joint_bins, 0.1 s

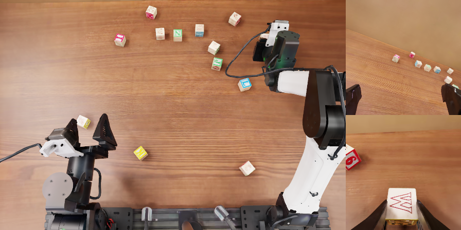R joints -3 129 68 31 1 0, 568 -284 30, 86 -7 -50, -8 -100 -1, 29. L joints 0 0 1 -6 2 -22, 243 244 182, 100 -4 -8, -1 -93 38, 95. Camera 64 30 787, 30 1 -95, -1 -100 -1

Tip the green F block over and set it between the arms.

132 117 130 103 123 144 0 128 128 128 128 128 128 255
